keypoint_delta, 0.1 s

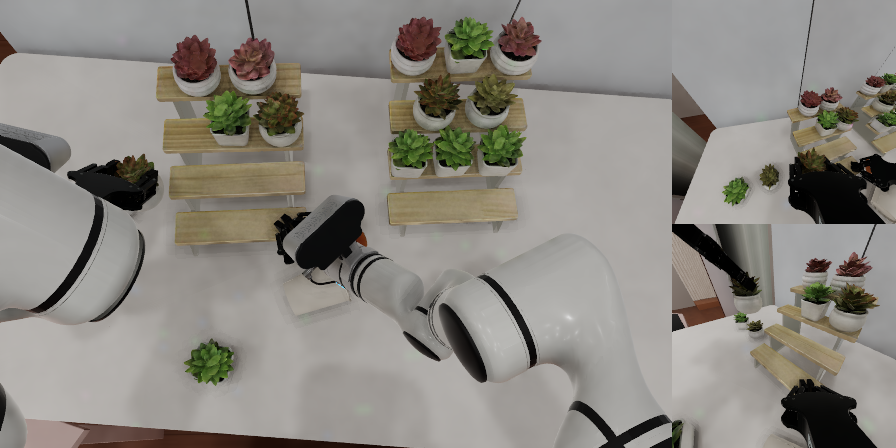R -60 794 282, -56 63 54, 70 0 72, 7. L -241 647 293, 20 72 67, 96 -2 -26, 43. Camera 850, 2 94 34, 100 -2 0

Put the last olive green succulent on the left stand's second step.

R503505495500505494506505500 L534493555448499519530497494
